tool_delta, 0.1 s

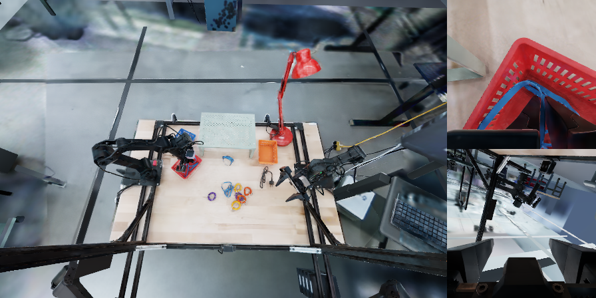R 278 845 176, -82 2 -58, 55 32 -77, 79. L -182 987 386, 45 89 -7, -16 1 -99, 4. Camera 1043, 0 90 43, 100 0 0

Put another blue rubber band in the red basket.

R500500500500500500500 L492500516500500500513
